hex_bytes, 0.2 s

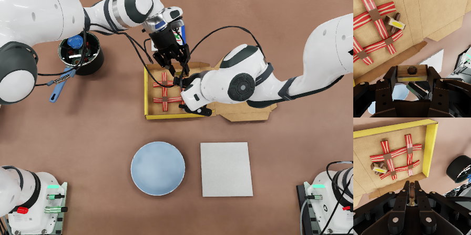R 6 865 465, -41 79 46, -89 -45 -2, 12. L 1 858 509, 40 77 -49, 83 -53 -15, 52. Camera 1032, -1 93 36, 100 1 0

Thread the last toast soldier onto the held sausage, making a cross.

7BA8098307F9808803FFF80A8007FC800800800DEC
